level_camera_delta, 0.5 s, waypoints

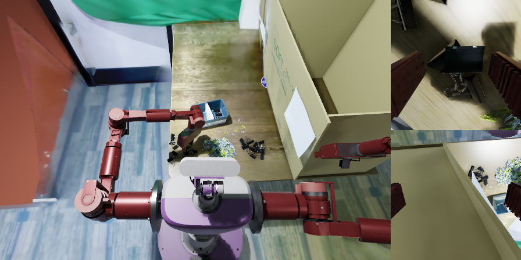R 512 819 365, -5 95 31, -100 -5 -2, 92. L -41 1222 596, -15 97 -19, 61 24 76, 56. Camera 1262, 0 87 50, 100 0 0

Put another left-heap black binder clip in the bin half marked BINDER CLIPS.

L500510500500500500501
